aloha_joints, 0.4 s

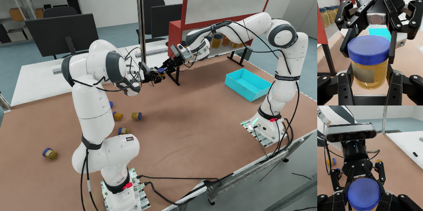R joints 31 15 16 -110 87 156 -108, 496 52 333, 19 85 -49, 98 -22 -1, 56. L joints -4 17 -25 -122 -102 124 140, 494 41 295, 3 -98 -19, -100 -3 0, 53. Camera -399 491 950, 66 -31 -69, -42 -91 1
[-0.064, 0.301, -0.441, -2.127, -1.782, 2.161, 2.449, 0.60, 0.535, 0.255, 0.282, -1.923, 1.523, 2.730, -1.882, 0.64]

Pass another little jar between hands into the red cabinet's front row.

[-0.064, 0.303, -0.444, -2.125, -1.780, 2.161, 2.448, 0.13, 0.534, 0.241, 0.282, -1.939, 1.531, 2.732, -1.895, 0.18]
